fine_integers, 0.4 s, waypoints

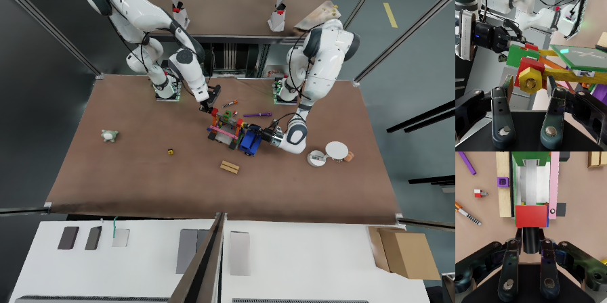R 352 -94 283, 4 18 -98, 91 -42 -4, 24. L 453 125 275, -42 -91 0, -26 12 -96, 44. Camera 877 25 1053, -31 0 -95, -2 100 0
35184,-9352,28324,-25283,-16180,-2069,2416,45279,12530,27459,-1352,-19247,17976,4438

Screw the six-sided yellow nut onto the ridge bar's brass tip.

35172,-9341,28329,-25285,-16173,-2054,0,45286,12552,27550,-1359,-19280,17982,4033
